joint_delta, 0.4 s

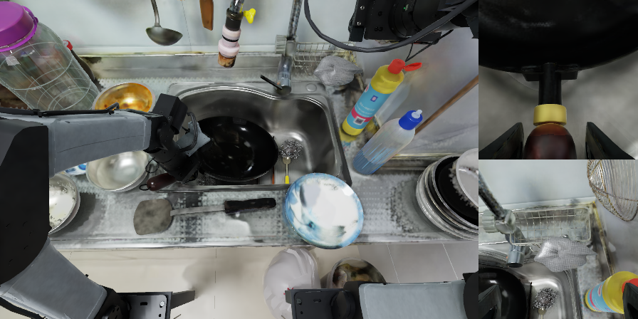R joints -5 91 97 -45 0 0, 449 -266 509, 77 -6 -63, -8 -100 0, 85. L joints -16 108 59 -34 7 24, 324 118 184, 11 -15 -98, -65 -76 5, 43. Camera 54 -16 754, 47 -1 -88, -2 -100 0

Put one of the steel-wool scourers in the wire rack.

R500500500500500500499 L501500503498500500457
